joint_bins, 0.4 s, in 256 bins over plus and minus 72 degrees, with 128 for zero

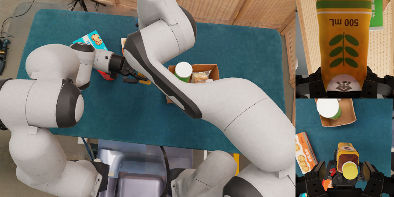R joints 64 -18 -32 -118 -12 103 87, 430 -37 416, 2 -2 -100, -99 12 -3, 59. L joints -13 16 12 -133 -83 84 -71, 431 -16 260, -18 -98 -2, 98 -18 8, 46. Camera 19 -43 1194, 30 2 -95, 8 -100 1

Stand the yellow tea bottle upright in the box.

126 129 130 129 129 128 127 177 128 128 128 128 128 128 128 20
